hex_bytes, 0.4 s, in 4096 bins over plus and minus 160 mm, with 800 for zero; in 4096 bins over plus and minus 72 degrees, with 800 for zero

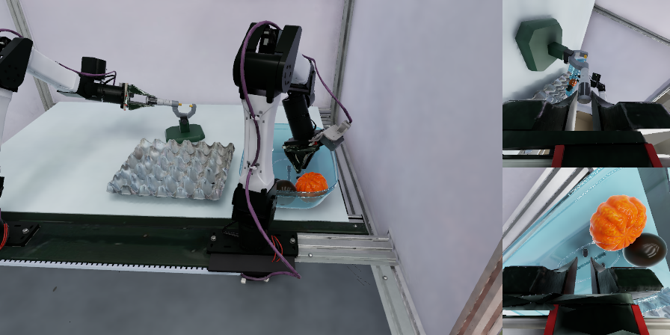R 140 513 791, 32 91 -25, -65 1 -76, 24. L -322 421 1040, 94 26 24, 17 -93 33, 24. Camera 565, 0 55 84, 100 0 0

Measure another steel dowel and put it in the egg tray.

7F1805816800800800B7B800800800800800800FFF
